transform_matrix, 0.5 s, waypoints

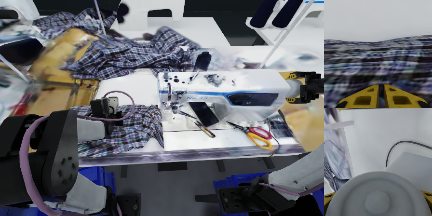R 392 -525 172, 61 11 -79, -79 1 -61, 77. L 382 277 21, 71 -1 -71, -1 -100 0, 5. Camera 20 83 596, 56 -5 -82, -6 -100 3
right matrix: 0.056 -0.791 0.610 0.392 -0.994 0.012 0.107 -0.525 -0.092 -0.612 -0.785 0.172; gripper: 0.077
left matrix: 0.706 -0.013 0.708 0.382 -0.011 -1.000 -0.008 0.277 0.708 -0.003 -0.706 0.021; gripper: 0.005

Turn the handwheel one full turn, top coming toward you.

right matrix: 0.104 -0.343 0.933 0.404 -0.995 -0.038 0.097 -0.530 0.003 -0.938 -0.346 0.198; gripper: 0.066
left matrix: 0.705 -0.013 0.709 0.382 -0.011 -1.000 -0.008 0.277 0.709 -0.002 -0.705 0.021
